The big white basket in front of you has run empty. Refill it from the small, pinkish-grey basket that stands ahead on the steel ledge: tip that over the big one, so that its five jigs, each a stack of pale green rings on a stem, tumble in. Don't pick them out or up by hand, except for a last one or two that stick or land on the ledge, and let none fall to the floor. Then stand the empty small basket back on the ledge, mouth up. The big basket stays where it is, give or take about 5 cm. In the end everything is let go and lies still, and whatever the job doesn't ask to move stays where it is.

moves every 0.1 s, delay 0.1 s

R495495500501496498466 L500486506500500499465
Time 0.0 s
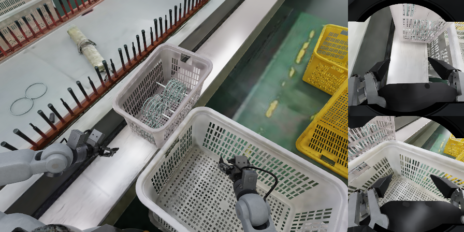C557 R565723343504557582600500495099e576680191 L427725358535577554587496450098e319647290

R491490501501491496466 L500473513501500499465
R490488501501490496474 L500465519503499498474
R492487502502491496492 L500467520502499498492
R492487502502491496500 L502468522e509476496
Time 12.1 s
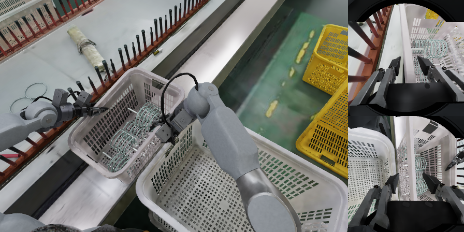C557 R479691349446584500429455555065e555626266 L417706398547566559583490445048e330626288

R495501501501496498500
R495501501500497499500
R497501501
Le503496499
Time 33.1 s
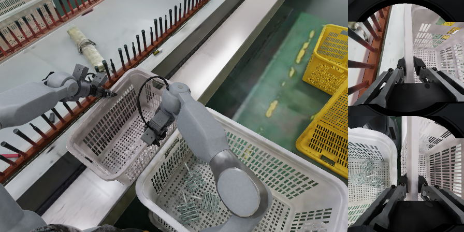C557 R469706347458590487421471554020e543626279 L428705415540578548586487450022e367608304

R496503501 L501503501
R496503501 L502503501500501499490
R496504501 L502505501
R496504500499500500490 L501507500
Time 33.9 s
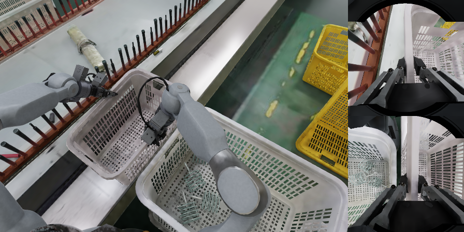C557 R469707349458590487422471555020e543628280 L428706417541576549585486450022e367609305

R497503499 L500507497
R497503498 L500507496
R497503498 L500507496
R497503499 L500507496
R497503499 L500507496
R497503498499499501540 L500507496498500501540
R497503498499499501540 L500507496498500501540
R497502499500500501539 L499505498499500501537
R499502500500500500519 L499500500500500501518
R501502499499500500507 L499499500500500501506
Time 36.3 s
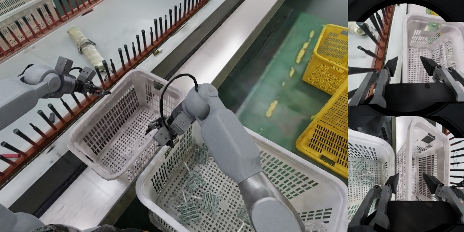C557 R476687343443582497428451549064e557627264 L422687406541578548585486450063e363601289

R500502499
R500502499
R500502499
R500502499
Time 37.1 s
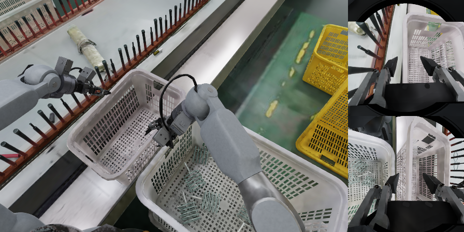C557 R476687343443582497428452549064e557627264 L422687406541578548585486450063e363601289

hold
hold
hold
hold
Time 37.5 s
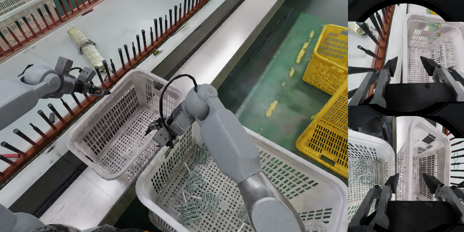C557 R476687343443582497428452549064e557627264 L422687406541578548585486450063e363601289

done
